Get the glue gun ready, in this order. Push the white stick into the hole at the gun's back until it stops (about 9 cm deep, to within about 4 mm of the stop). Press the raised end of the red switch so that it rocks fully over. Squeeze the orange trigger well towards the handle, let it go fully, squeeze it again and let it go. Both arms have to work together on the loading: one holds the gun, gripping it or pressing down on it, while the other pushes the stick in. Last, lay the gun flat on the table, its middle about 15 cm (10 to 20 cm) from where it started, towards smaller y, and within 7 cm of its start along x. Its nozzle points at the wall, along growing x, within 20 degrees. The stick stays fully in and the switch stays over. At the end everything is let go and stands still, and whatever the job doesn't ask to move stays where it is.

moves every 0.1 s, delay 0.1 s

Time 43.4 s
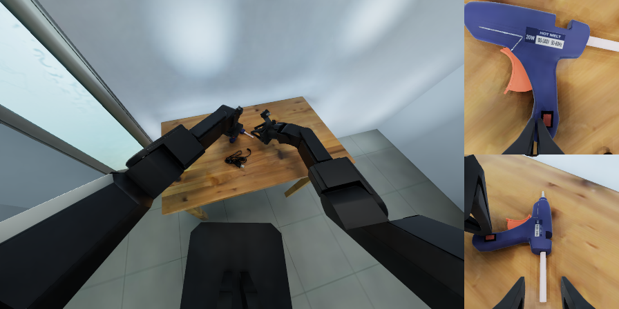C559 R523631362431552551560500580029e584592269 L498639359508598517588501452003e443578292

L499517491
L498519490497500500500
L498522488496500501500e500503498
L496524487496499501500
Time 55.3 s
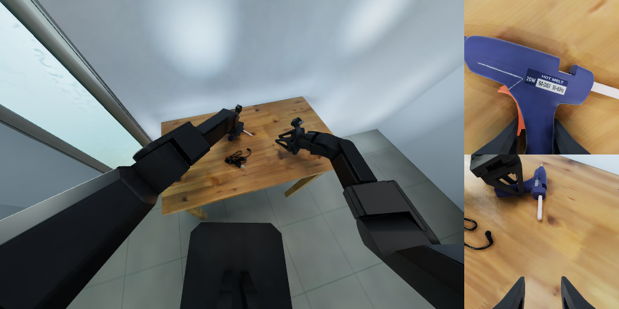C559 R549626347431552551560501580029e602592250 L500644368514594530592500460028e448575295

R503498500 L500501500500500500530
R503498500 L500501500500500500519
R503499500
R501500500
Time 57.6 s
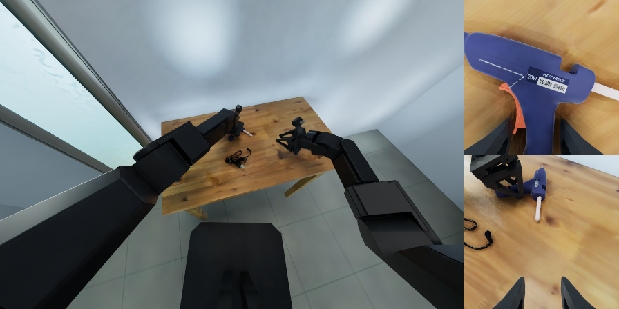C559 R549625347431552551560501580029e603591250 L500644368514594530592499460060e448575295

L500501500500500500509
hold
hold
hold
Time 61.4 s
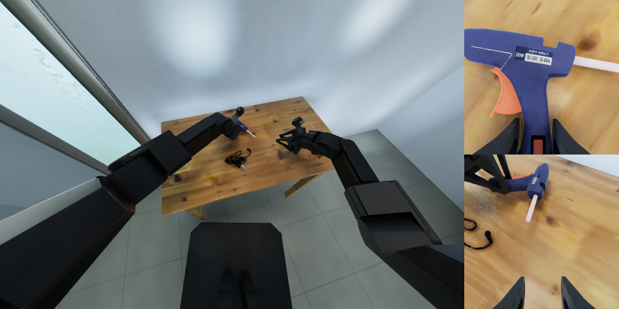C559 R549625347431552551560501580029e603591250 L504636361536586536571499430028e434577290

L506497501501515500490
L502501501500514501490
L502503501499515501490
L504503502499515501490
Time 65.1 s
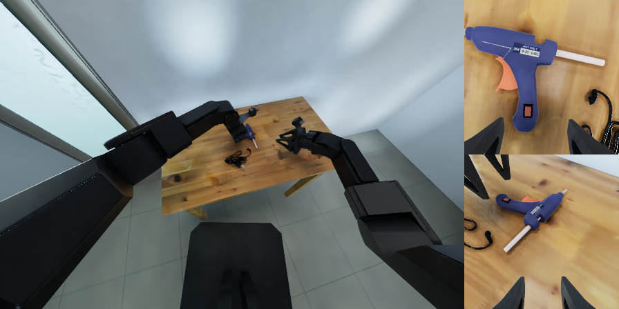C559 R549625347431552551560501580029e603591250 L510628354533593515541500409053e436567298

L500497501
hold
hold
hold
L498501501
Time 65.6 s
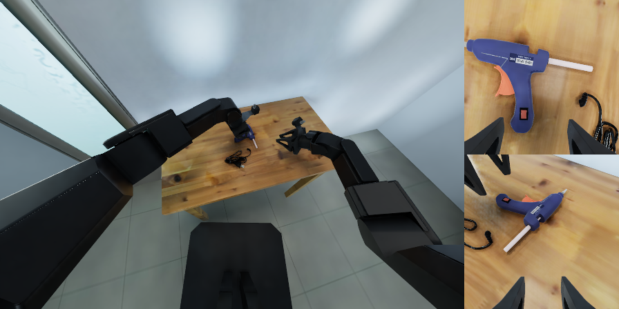C559 R549625347431552551560501580029e603591250 L510627355533593515541500409053e436567298

L498501501
L497502500
L498502500
hold
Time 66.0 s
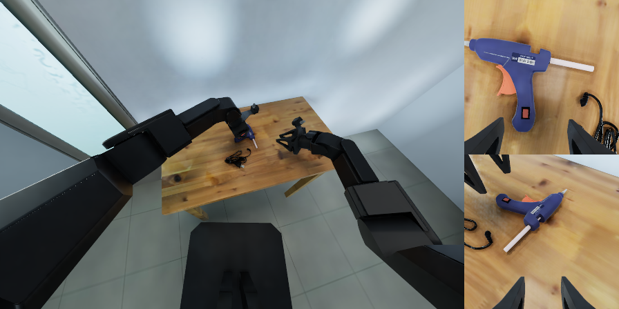C559 R549625347431552551560501580029e603591250 L509627355533593515542500409053e435567298

hold
hold
hold
hold
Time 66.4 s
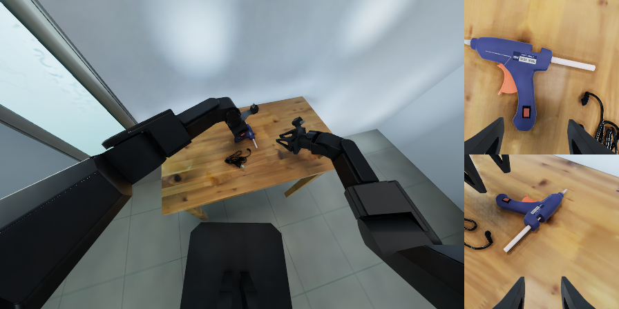C559 R549625347431552551560501580029e603591250 L509627355533593515542500409053e435567298

hold
hold
hold
hold
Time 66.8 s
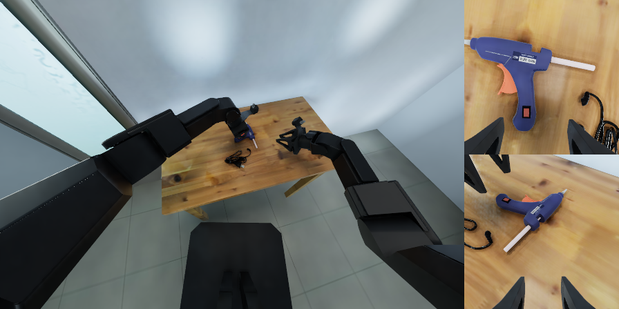C559 R549625347431552551560501580029e603591250 L509628355534593515542500409053e435567298

hold
hold
hold
hold
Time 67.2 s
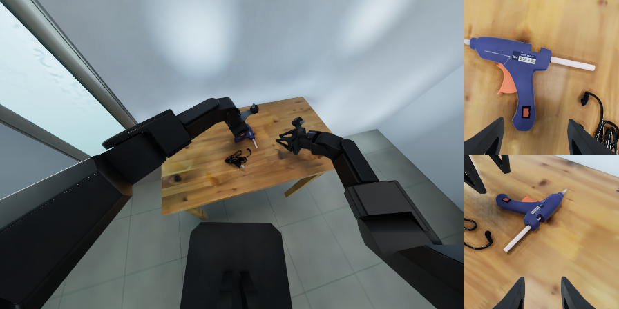C559 R549625347431552551560501580029e603591250 L509628355534593515542500409053e435567298

done
